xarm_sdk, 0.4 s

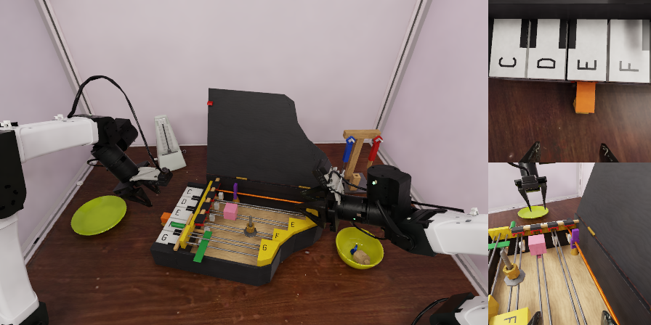R 265 -151 170, 46 85 -26, 88 -48 -1, 45. L 350 246 105, -6 -47 -88, -97 22 -5, 47. Camera -163 -8 630, 78 -1 -62, -2 -100 -1
right.set_servo_cartesian([265.1, -150.7, 169.9, -178.3, -75.0, 59.6])
right.set_gripper_position(404)
left.set_servo_cartesian([349.8, 246.1, 105.2, -176.6, -28.1, -104.1])
left.set_gripper_position(424)

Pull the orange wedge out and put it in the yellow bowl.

right.set_servo_cartesian([265.1, -150.6, 170.1, -178.3, -75.1, 59.6])
right.set_gripper_position(408)
left.set_servo_cartesian([336.4, 238.1, 98.7, -179.8, -30.4, -104.0])
left.set_gripper_position(427)
